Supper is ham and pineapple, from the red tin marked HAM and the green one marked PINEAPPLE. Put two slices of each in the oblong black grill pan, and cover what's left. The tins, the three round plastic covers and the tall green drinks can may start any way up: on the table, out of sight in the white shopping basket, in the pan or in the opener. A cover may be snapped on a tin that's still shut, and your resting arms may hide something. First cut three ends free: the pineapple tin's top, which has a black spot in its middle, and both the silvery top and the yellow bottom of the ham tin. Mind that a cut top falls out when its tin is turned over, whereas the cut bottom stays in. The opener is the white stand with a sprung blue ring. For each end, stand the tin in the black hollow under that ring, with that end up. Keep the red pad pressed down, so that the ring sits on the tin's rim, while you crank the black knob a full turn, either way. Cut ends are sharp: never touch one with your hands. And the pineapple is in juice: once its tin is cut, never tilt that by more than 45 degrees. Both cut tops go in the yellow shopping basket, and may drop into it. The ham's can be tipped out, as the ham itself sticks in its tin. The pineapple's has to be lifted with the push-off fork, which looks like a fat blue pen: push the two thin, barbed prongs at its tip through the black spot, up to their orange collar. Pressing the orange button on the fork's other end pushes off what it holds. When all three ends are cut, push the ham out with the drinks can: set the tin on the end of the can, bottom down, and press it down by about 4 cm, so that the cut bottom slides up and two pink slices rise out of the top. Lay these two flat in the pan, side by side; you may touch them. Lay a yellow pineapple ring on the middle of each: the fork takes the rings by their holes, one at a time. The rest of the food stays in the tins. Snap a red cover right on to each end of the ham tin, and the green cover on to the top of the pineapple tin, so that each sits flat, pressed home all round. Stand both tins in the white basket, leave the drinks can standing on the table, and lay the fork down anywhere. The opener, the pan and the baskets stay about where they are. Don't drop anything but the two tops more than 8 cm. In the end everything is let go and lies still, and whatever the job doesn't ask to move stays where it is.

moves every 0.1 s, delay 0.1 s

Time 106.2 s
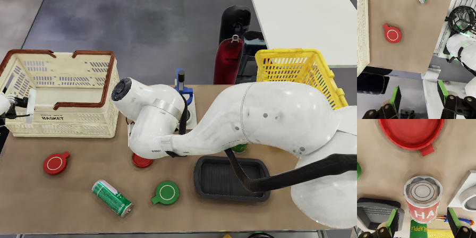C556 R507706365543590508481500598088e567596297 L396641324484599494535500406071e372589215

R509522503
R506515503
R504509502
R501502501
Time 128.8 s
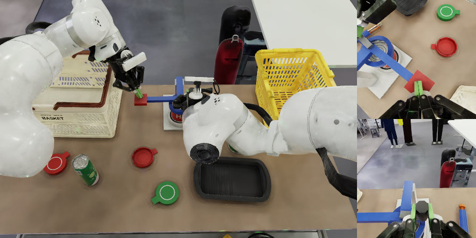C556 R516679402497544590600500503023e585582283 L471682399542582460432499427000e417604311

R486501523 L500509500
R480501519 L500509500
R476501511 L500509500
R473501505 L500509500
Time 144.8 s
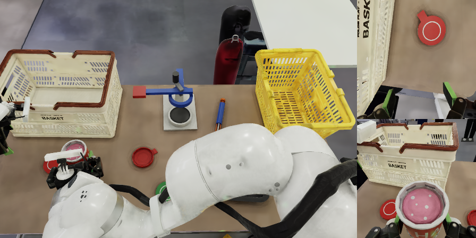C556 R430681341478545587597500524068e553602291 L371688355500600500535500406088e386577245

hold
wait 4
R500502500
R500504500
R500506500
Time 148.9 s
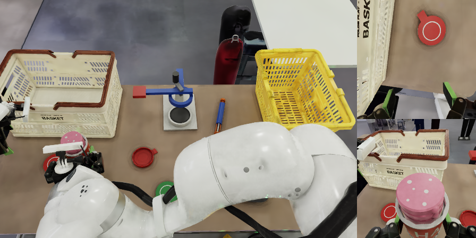C556 R435670340482546587598500521068e558596287 L371688355500600500535500406088e386577245

R539501484
R531529488
R522544491
R509560495
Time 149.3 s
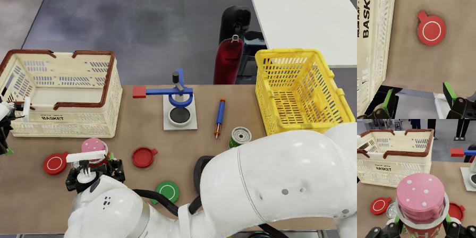C556 R449674335483546587598500520068e565589281 L371688355500600500535500406088e386577245

R503565499
R499557501e476523515
R500547501e480519510
R499526500
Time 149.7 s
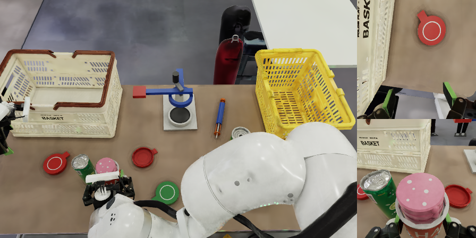C556 R451700334483547587598499520068e557597288 L371688355500600500535500406088e386577245

R500517500
R500506502
hold
hold
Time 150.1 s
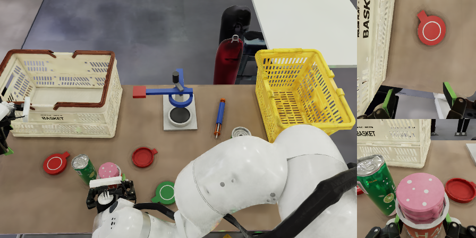C556 R451706334483546587598500520068e554600289 L371688355500600500535500406088e386577245

hold
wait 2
R505500505
R509500510
R519500520
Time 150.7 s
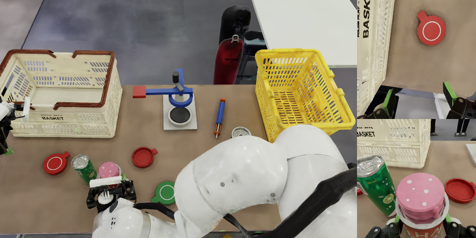C556 R451706335483546587598499519068e555600290 L371688355500600500535500406088e386577245

R524500526
R529500531
R529500531
R528501530499499500490
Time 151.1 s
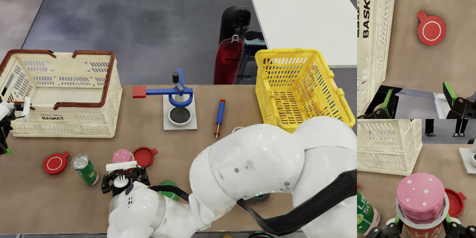C556 R461706347483546587598499519068e561596291 L371688355500600500535500406088e386577245

R528501529
R521504523
R516507516
R507508506
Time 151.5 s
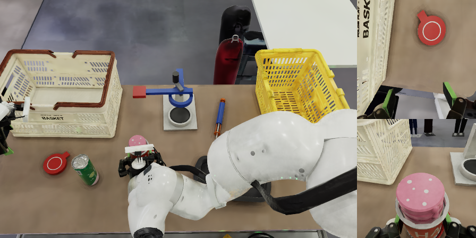C556 R471707359483547587598499520068e566594293 L371688355500600500535500406088e386577245

R502506502
R499503500
hold
hold
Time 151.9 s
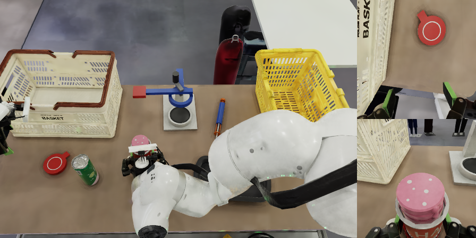C556 R472709360483547587598499520068e566594294 L371688355500600500535500406088e386577245

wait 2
R499502500
R499504500
R499506500
R500507500
R500505500
R500504500
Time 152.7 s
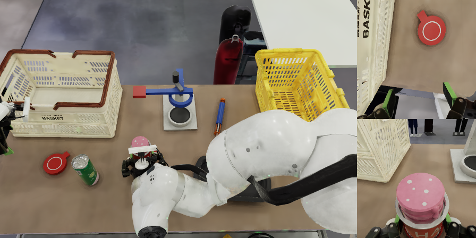C556 R472711360482547587598500520068e566596295 L371688355500600500535500406088e386577245

R500504499
R500504499
R500502500
R500500500
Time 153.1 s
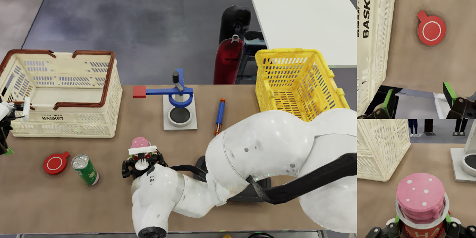C556 R472712360483547587598500520068e565596296 L371688355500600500535500406088e386577245

hold
R500501500
R501503500
R501505500
R500507500
R501509499
R501510499
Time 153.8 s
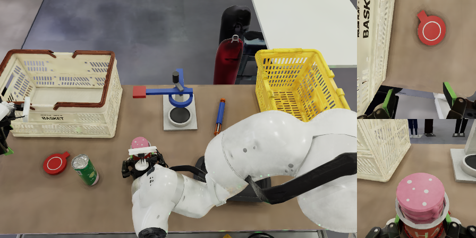C556 R472713360482546587598500520068e565596296 L371688355500600500535500406088e386577245

R501510499
R501510498
R501509498
R502509498
R502509498
R502509498
R502509498
R502509498
R502509498498500500520 L507501499
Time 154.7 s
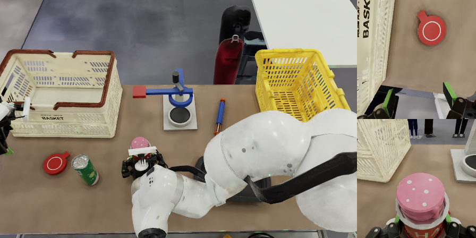C556 R472713361482545588598500520068e564597296 L371688355500600500535500406088e386577244

R502509498498500500520 L513503497
R502509498498499500520 L530506493
R502505499499500500514 L541507491
R501497498 L546516489
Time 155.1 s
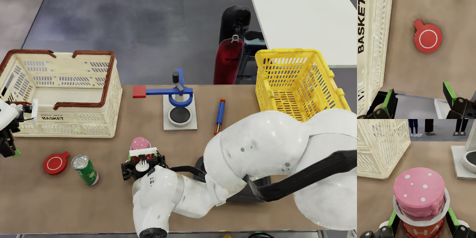C556 R472715360482547587598500520086e564597297 L379689353500600499534499406088e386577244

R499492497 L543525490
R501488490 L529535493
R504486484 L519539497
R506481477499501499500 L506530501
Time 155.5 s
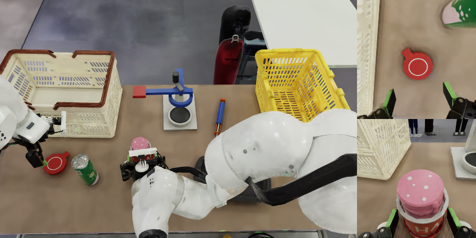C556 R472712358482546587598500520088e565595294 L395700350500600499534499406088e388577246

R507479475498503499500 L504520501
R505477480493510499500 L501507501
R505476487489515499500 L501503500
R501473498484522499500
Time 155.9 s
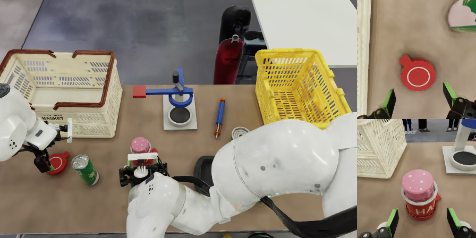C556 R475704349491552585599501510088e568590287 L396707350500600499535500406088e389576252

R502472503481527501500
R499474506478530503500
R498477506478530505500
R498482506479531508500
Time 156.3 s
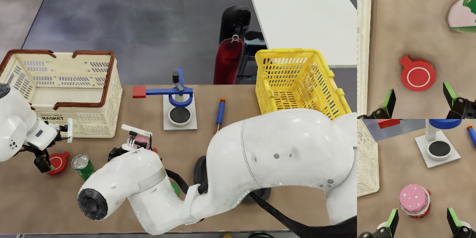C556 R475692351519574565595502470088e568590288 L396708350500600500535500406088e389576252

R497483506480532510500
R497486506481532514500
R496489507482532516500
R497494507485532518500e507503510
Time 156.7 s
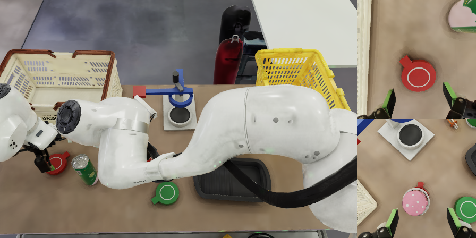C556 R474686354528592528569501428088e566596296 L396708350500600500535500406088e390576252

R496497506488533519500e512498505
R496499505492528518500
R499500504495523516500
R500501502497515511500
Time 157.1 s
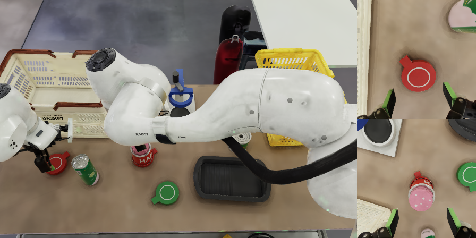C556 R473685357509600502531500405088e570596300 L396708350500600500535500406088e390576252

R499500499499509507500
R499499498500504503500
hold
hold
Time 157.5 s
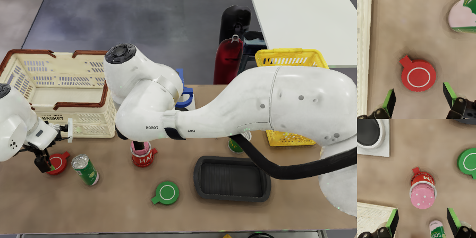C556 R472685358500600500519500402088e574594299 L396708350500600500535500406088e390576252

hold
hold
R500505500500500500489 L500503500
R500511500500500500489 L500506500
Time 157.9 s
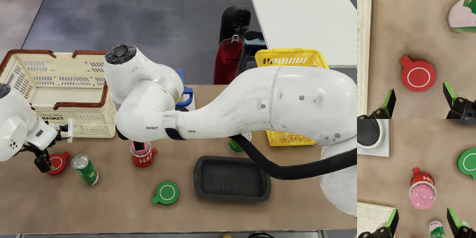C556 R473685358500600500519500402087e574594299 L396708350500600499535499406088e390576253

R498521500500500500491 L500515500
R497528501 L501521499
R497524501 L501524499
R498515501 L501522500
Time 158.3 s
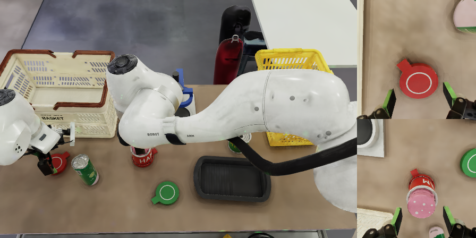C556 R472694357500600499519499402076e574595301 L396714350500600499535499406088e391576257

R500504501 L500515500
L500509500
L500503500
Re496499496
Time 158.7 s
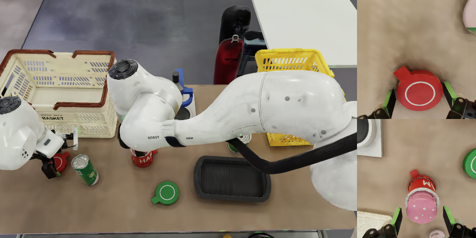C556 R472696357500600499519499402076e573596302 L396720350500600499535499406088e393577263

Re496499496
hold
hold
hold
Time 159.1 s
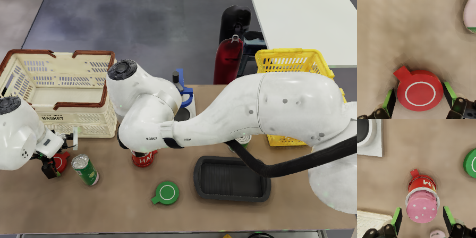C556 R472696357500600500519500402076e572596301 L396720350500600499535499406088e393577263

hold
hold
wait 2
R500500500500500500460 L500499499501500500460
R500500500500500500460 L500499499501500500460
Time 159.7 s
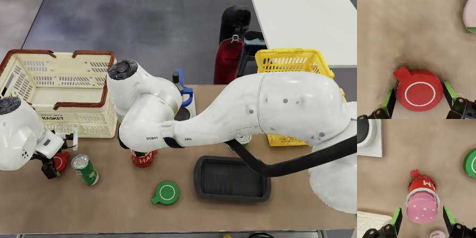C556 R472696357500600500519500402075e572596301 L396720350500600500535500406086e392577263

R500500500500500500460 L500499499500500500460
R500500501500500500460 L499501500500500500460
R500496500500500500460 L499496501500500500460
R500492500500500500460 L500491500500500500460
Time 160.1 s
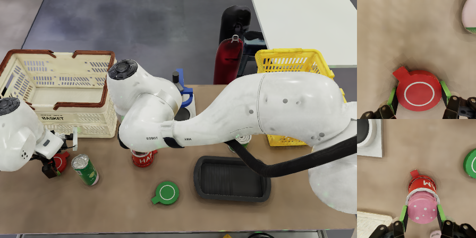C556 R472696357500600500519500402055e573596300 L396720350500600500535500406077e392577262

R506487497500499500460 L500480500
R512484495 L500473499
R528485490500497500490 L499478499
R539488486500496500490 L500486499
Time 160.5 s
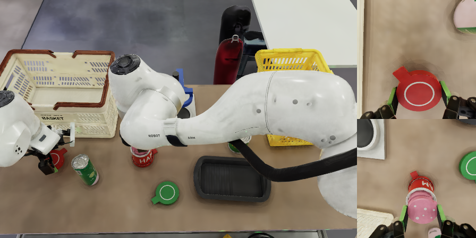C556 R476690356500600500521500402055e575592296 L396712350501600500535500406077e390576256

R551496481500495501490 L500496500
R555502478500494501490 L501497500
R559510477500494501490
R557513477500494501490
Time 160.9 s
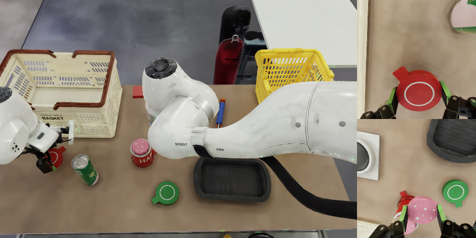C556 R497689350501600499529499404055e584581280 L396710350501600500535500406077e390576254

R556519478500494501490
R555522479501494500490
R553526480501494500490
R551528481501494501490
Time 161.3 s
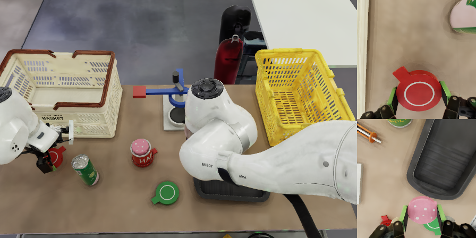C556 R521697342501600499537499407055e587576261 L396710350500600500535500406077e390576253

R543527484500495501490e508498483
R536524486500496500490e508499490
R521515491
R515509495
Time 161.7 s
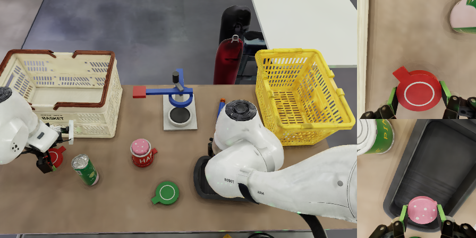C556 R538707337500600499543499410055e590576253 L396710350500600500535500406077e390576253

R506503498
R502502499
hold
hold
